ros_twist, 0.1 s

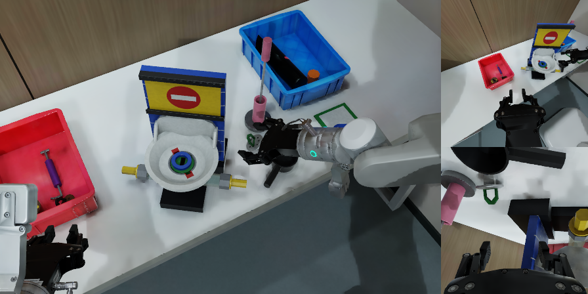R 569 -43 112, 71 33 -62, -55 81 -20, 59. L 484 332 228, 75 -34 -57, -41 -91 0, 26. Camera 151 252 830, 50 -26 -83, -46 -89 0

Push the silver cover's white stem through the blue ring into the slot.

right_twist: {linear: {x: 0.063, y: -0.119, z: -0.192}, angular: {x: -0.36, y: 0.72, z: 0.61}}
right_gripper: {position: 0.060}
left_twist: {linear: {x: 0.000, y: 0.000, z: 0.000}, angular: {x: 0.00, y: 0.00, z: 0.00}}
left_gripper: {position: 0.027}
